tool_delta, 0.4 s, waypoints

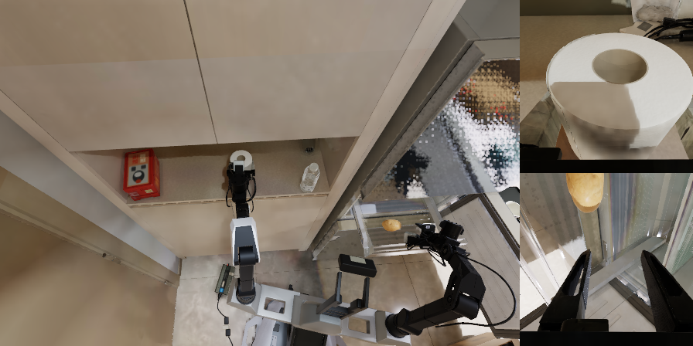R 704 1116 366, 1 77 64, 1 -64 77, 45. L -79 948 615, 0 15 99, 100 0 0, 87. Camera 1311, 0 86 51, 100 0 0

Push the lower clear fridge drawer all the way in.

R479454462487504497480 L500500500500500500459
